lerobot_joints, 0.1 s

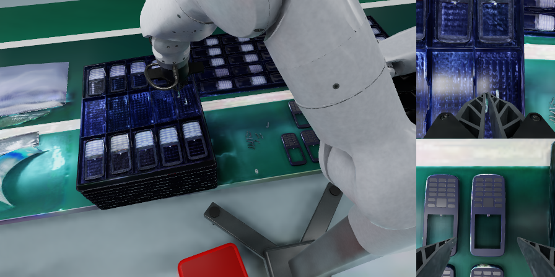R joints 4 -63 -32 -105 157 2 -58, 394 -44 58, 25 0 -97, 0 -100 0, 65. L joints 121 59 -70 -93 -139 30 -16, 419 434 200, 25 1 -97, 3 -100 0, 2. Camera -125 440 762, 55 -9 -83, -17 -99 -1
{"right_j1.pos": 3.7, "right_j2.pos": -63.4, "right_j3.pos": -31.5, "right_j4.pos": -105.0, "right_j5.pos": 157.0, "right_j6.pos": 2.0, "right_j7.pos": -58.2, "right_grip.pos": 78, "left_j1.pos": 121.4, "left_j2.pos": 58.9, "left_j3.pos": -70.3, "left_j4.pos": -93.3, "left_j5.pos": -139.3, "left_j6.pos": 30.0, "left_j7.pos": -16.2, "left_grip.pos": 3}

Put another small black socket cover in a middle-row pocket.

{"right_j1.pos": 3.7, "right_j2.pos": -63.4, "right_j3.pos": -31.5, "right_j4.pos": -105.0, "right_j5.pos": 157.0, "right_j6.pos": 2.0, "right_j7.pos": -58.2, "right_grip.pos": 80, "left_j1.pos": 122.6, "left_j2.pos": 56.0, "left_j3.pos": -68.2, "left_j4.pos": -89.2, "left_j5.pos": -135.8, "left_j6.pos": 29.7, "left_j7.pos": -19.4, "left_grip.pos": 0}
